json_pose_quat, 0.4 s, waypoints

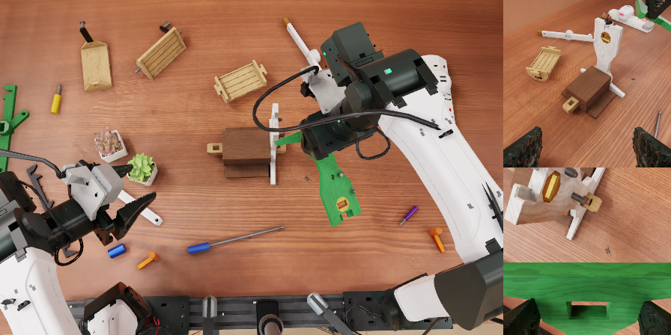R 284 -100 199, 5 24 -97, 44 -88 -20, 60. L 205 202 236, 57 -71 -41, -79 -62 -2, 55. Camera 27 19 880, 30 0 -95, -3 -100 -1
{"right": {"position": [0.284, -0.100, 0.199], "rotation": [0.113, -0.968, -0.219, -0.053], "gripper": 0.060}, "left": {"position": [0.205, 0.202, 0.236], "rotation": [0.231, 0.754, -0.371, 0.490], "gripper": 0.055}}

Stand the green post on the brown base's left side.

{"right": {"position": [0.306, -0.013, 0.279], "rotation": [0.337, -0.928, -0.080, -0.135], "gripper": 0.018}, "left": {"position": [0.218, 0.195, 0.240], "rotation": [0.298, 0.750, -0.238, 0.540]}}
